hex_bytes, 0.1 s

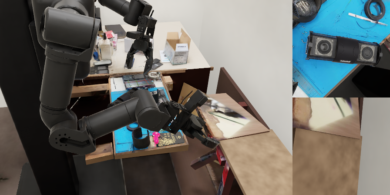R 258 740 750, 76 60 23, 29 -1 -96, 108. L -47 700 1151, -22 91 -35, -85 -1 53, 88. Camera 836, 0 60 80, 100 0 0

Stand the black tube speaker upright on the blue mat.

8008008008008008000008797E58647EB8338362FB
